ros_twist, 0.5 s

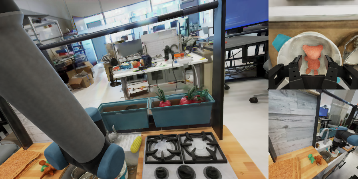R 590 -51 120, 0 0 -100, 0 100 0, 50. Camera 246 -323 625, 90 23 -38, 17 -96 -21

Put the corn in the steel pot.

twist: {linear: {x: 0.046, y: -0.068, z: 0.174}, angular: {x: -0.21, y: -0.24, z: -0.16}}
gripper: {position: 0.050}
